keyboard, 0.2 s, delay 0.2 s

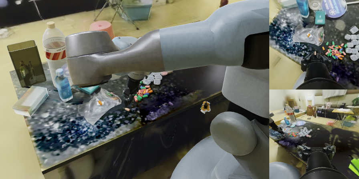R 425 575 1016, -69 61 40, 51 1 86, 103. L -23 725 777, -18 98 11, 52 0 85, 21. Camera 762, 1 64 77, 100 -1 0

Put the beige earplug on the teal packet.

L> a2 f6 w1
